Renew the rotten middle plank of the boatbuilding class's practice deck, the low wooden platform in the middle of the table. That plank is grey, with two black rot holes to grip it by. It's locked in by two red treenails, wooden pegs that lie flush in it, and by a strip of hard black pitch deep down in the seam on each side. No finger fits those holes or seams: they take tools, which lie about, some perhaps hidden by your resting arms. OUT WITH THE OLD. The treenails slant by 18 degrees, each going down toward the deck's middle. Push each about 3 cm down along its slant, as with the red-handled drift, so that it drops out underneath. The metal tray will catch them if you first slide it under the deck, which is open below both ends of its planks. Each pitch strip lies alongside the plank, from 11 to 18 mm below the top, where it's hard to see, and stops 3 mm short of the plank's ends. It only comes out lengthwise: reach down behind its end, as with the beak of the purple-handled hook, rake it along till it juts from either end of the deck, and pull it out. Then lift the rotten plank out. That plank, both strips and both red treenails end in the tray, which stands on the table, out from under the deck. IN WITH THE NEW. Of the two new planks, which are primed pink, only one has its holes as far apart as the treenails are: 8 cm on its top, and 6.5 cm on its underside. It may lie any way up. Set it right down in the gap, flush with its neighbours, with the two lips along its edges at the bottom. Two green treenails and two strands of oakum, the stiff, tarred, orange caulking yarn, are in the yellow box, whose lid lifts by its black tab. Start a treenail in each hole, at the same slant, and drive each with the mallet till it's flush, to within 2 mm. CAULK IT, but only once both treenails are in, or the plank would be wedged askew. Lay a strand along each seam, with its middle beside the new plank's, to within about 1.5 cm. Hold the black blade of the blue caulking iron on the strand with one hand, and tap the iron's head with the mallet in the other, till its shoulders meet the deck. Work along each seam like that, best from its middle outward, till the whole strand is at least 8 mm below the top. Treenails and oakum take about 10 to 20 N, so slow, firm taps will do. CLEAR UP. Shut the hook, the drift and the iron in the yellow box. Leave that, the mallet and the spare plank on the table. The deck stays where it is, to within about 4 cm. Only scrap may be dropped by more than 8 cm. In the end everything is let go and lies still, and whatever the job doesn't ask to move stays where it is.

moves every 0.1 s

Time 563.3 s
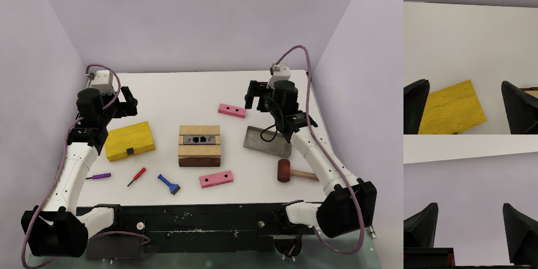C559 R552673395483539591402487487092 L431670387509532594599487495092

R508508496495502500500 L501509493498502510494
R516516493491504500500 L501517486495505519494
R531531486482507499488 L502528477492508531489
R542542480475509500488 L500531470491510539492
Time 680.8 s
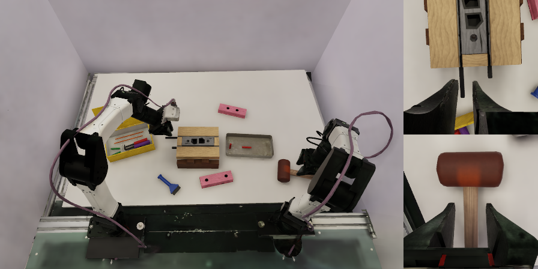C559 R598723344498600491518509598045 L473705374573568501496505400021

L488534510495494519500
L490525505496496514500
L494516502498497509500
L497511501498498507500
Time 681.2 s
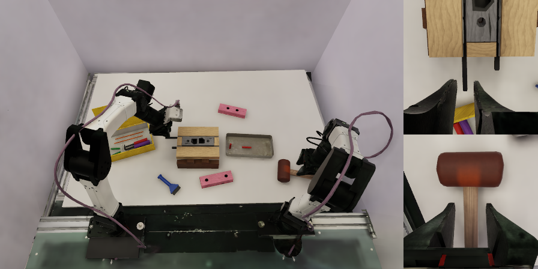C559 R598723344498600491518509598045 L470709376566575501499501400023

L498511500498498505500
L499511500498499505500
L500510500498499504500
L500508500499500503500
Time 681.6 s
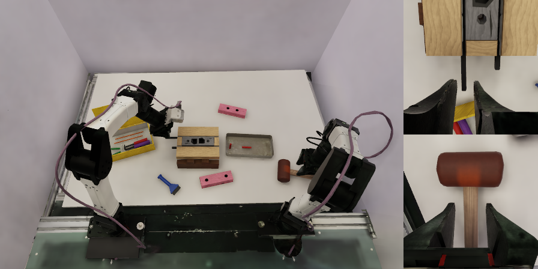C559 R598723344498600491518509598045 L470711376563577500500500400023

L500504501
hold
hold
hold
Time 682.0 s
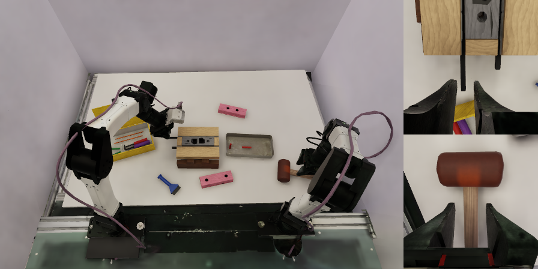C559 R598723344498600491518509598045 L470712376562578500500499400023

hold
L502508501
L504518501
L503521500
L502525496
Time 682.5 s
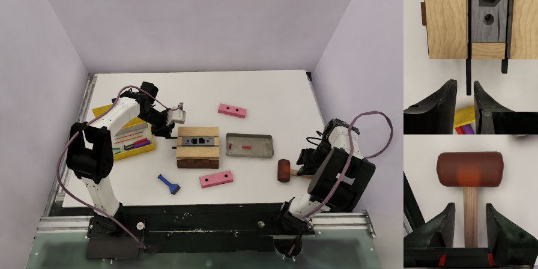C559 R598723344498600491518509598045 L471714377563578502500502400023

L500520495
L500513495
L499509494
L499508493
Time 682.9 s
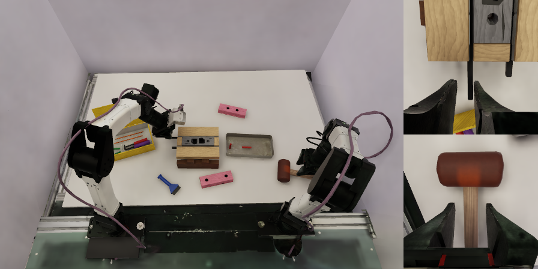C559 R598723344498600491518509598045 L471716378563578502500503400023

L499509492497500500500
L498509492497500500500
L499508492497500500476
L499505494497500500476
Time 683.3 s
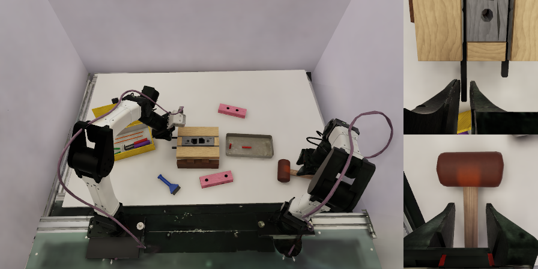C559 R598723344498600491518509598045 L470719376563578500500500400010

L501500499499500500486
L501499500500500500495
L501499500500500500495
L501499500500500500495
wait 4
L494499501
L488499502500499500494
L484499502
L482499500
